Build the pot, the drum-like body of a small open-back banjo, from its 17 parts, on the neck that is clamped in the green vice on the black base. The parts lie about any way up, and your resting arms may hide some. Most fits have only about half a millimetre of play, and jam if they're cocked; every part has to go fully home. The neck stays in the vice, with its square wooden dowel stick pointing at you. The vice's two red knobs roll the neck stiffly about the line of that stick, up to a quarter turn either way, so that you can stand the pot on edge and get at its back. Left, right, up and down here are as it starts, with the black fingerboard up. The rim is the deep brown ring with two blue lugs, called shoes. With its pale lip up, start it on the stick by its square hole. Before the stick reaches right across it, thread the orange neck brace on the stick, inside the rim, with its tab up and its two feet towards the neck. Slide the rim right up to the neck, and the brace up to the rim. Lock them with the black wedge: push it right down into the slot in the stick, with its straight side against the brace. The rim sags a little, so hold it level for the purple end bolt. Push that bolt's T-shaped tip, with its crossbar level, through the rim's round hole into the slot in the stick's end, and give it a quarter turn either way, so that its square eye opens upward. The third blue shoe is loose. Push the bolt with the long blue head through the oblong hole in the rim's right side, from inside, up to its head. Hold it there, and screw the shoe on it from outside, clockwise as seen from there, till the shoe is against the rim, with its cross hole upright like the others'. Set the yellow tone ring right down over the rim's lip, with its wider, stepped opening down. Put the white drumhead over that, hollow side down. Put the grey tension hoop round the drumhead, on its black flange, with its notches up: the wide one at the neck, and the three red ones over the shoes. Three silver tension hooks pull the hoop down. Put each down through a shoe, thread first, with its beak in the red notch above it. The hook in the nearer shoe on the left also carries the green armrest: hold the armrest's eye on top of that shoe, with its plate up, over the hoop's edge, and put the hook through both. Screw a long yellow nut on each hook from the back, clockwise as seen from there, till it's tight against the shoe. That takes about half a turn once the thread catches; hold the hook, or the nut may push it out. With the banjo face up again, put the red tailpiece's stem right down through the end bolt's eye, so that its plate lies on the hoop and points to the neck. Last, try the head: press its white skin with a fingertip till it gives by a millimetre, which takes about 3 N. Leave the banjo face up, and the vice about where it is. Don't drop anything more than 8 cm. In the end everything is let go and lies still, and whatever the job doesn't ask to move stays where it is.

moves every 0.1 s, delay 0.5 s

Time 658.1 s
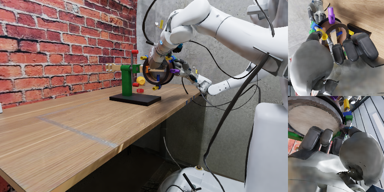C512 R541496479453477414585515450000e661507479 L528496451563529572429560538015e582495329

hold
hold
hold
L499502500
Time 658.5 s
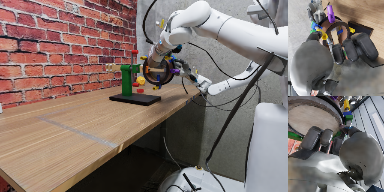C512 R541496479454477414585515450000e661507479 L528495451563530572428557539015e583494327

L500503500
L500503500
hold
hold
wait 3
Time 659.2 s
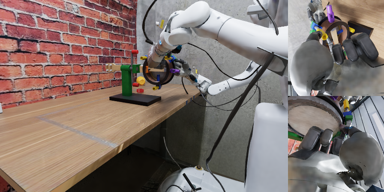C512 R541496479454477414585515450000e661507479 L528495451563530572428557539015e583494327

hold
hold
L500500500
L501500501
L502500502
L502500502
L502499502
L502499503
L500500500
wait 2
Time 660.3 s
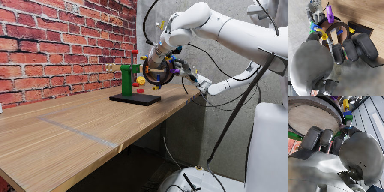C512 R541496479454477414585515450000e661507479 L528496452563530572428557539015e583494327

hold
hold
L501499499
hold
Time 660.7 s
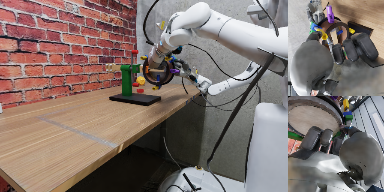C512 R541496479453477415585515450000e661507479 L528496452563530572428557539015e583494327

L501499500
L502499501
L502499501
L502499502
L502500502
L502500503
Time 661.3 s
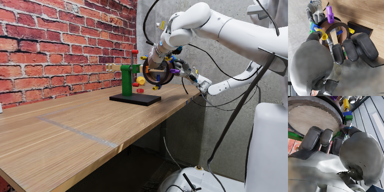C512 R541496479453477415585515450000e661507479 L528496452563530572428557539015e584494327

L502499503
L503499503
L503499504
L503499504
L502499503
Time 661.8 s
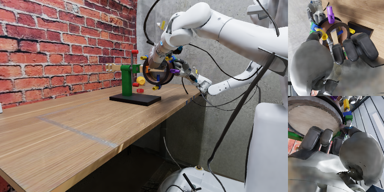C512 R541496479453477415585515450000e661507479 L529496452563530572428557539015e584494327

L501499502
hold
hold
hold
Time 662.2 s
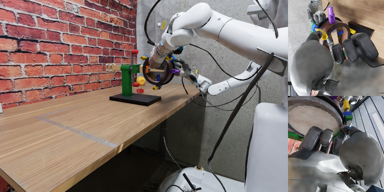C512 R541496479453477415585515450000e661507479 L529496453563530572428557539015e583494328

L501499502497500496490
L502499503494500492490
L503498504494500490490
L500500500500500500490
L500500500500500500490
L501503499499500497490
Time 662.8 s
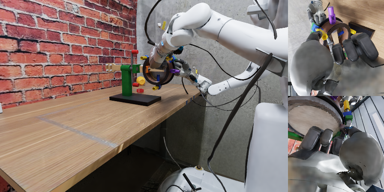C512 R541496479453477415585515450000e661507479 L530496453563530572428558539015e582494328

L499499500
hold
hold
hold
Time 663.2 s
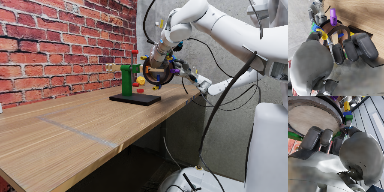C512 R541496479454477414585515450000e661507479 L530496454565529571433565536015e577496331

hold
L500500501498500498490
L501500501496500495490
L501499502496500494490
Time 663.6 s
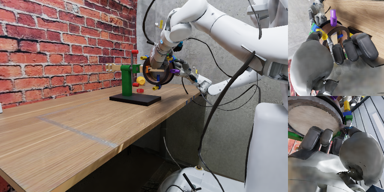C512 R541496479454477414585515450000e661507479 L530496454565528570434566535015e576496331

L502499503496500494490
L502499504496500494490
L502499504496500494490
L502499504497500494490
L502499504497500494490
L500500500500500500490
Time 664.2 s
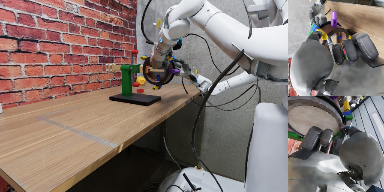C512 R541496479454477414585515450000e661507479 L530496455567526569440573531015e571497335

L500500500500500500490
L501502499
hold
hold
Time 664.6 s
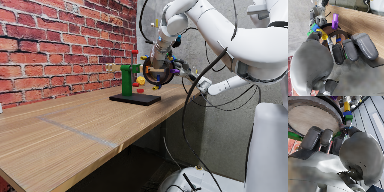C512 R541496479454477414585515450000e661507479 L531496455569524568445579527015e565497338

hold
L500500501
L501500501
L501500502
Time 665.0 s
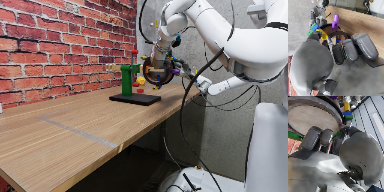C512 R541496479454477414585515450000e661507479 L531496455569524568446580527015e564498339

L500500500
hold
hold
hold
L500500500
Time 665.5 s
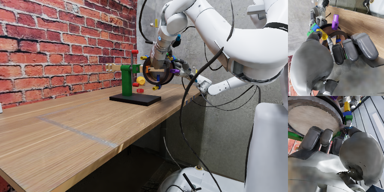C512 R541496479454477414585515450000e661507479 L531496456569524568446580527015e564498340

L501500501
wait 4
L500500500501500502490
L500500501502500504490
L501501500503500506490
L500501499504500507490
L500501498505500508490
L500501497506500509490
L501502497506500509490e524491479
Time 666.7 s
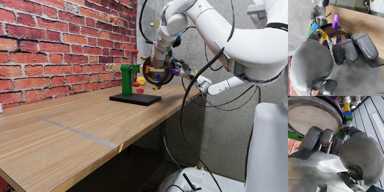C512 R541496479454477414585515450000e661507479 L531496456569524568445579528015e565498339

L501504499505499509490e521491482
L501505500505499509490
L501505500505500509490
L501504499505500508490
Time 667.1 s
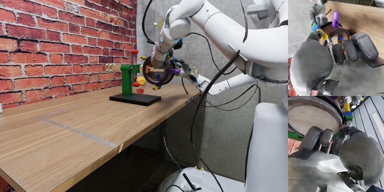C512 R541496479454477414585515450000e661507479 L531496456566527570437570533015e572497334

L502504498505500508490
L502504497505500508490
L502504498505500508490
L501504499505499508490
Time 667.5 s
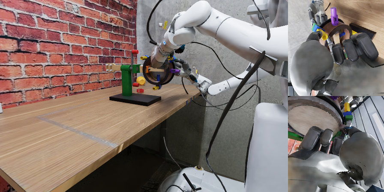C512 R541496479454477414585515450000e661507479 L531496456562530573428558538015e581494328

L501504500505499508490
L502504500505500509490
L502504500505500509490
L501504499506500509490
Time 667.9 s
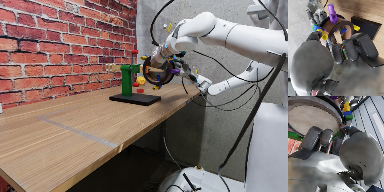C512 R541496479454477414585515450000e661507479 L531496456558532575421545542015e588492325

L501504499506500509490
L501504500506500509490
L501504500506500510490
L501504500506500510490
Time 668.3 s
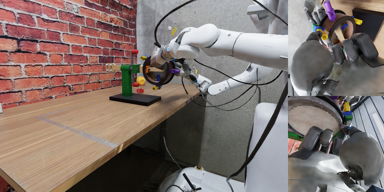C512 R541496479454477414585515450000e661507479 L531496456553534578415530544015e593491324

L500504501506500510490
L500504503506500511490
L499504503507500512490
L500504502507500512490
